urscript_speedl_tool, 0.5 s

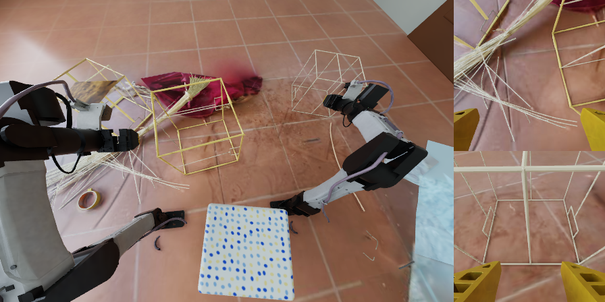R 574 509 492, 16 52 84, 98 1 -19, 55. L -341 387 187, -4 88 47, 100 2 6, 94. Camera 690, 3 93 36, 100 -3 0

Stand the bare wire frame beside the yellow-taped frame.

speedl(in_tool([0.034, 0.000, 0.093, 0.00, 0.01, 0.01]), a=5) # right
rq_move(158) # right
speedl(in_tool([0.000, 0.000, 0.000, 0.00, 0.00, 0.00]), a=5) # left
rq_move(0) # left
